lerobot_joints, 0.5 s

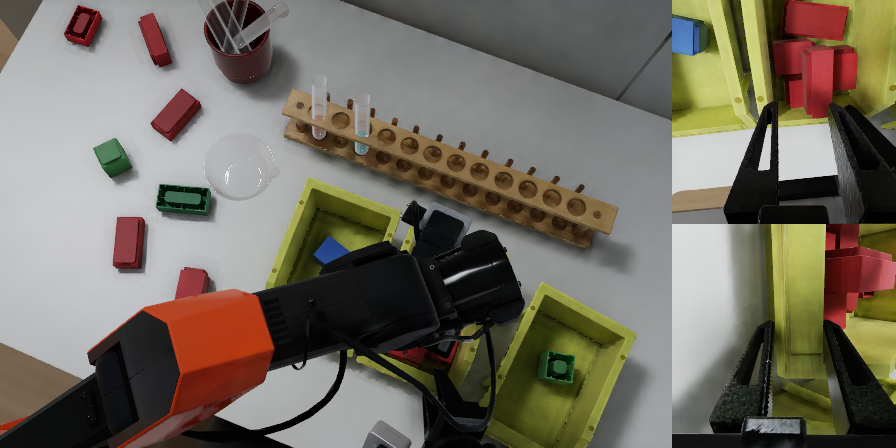R joints 46 124 -20 -73 -13 -62, 285 -44 43, 66 46 -59, 66 3 75, 27. L joints -48 133 -121 63 11 -44, 338 17 135, 24 -5 -97, -3 -100 4, 29. Camera 178 29 937, 25 12 -96, 42 -91 0
{"right_j1.pos": 46.3, "right_j2.pos": 123.8, "right_j3.pos": -19.8, "right_j4.pos": -72.7, "right_j5.pos": -12.8, "right_j6.pos": -62.1, "right_grip.pos": 28, "left_j1.pos": -48.2, "left_j2.pos": 133.0, "left_j3.pos": -121.2, "left_j4.pos": 63.0, "left_j5.pos": 10.6, "left_j6.pos": -43.6, "left_grip.pos": 30}

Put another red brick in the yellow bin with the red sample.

{"right_j1.pos": 46.3, "right_j2.pos": 123.8, "right_j3.pos": -19.8, "right_j4.pos": -72.7, "right_j5.pos": -12.8, "right_j6.pos": -62.1, "right_grip.pos": 14, "left_j1.pos": -27.3, "left_j2.pos": 110.6, "left_j3.pos": -79.3, "left_j4.pos": 31.1, "left_j5.pos": 3.8, "left_j6.pos": -12.6, "left_grip.pos": 49}
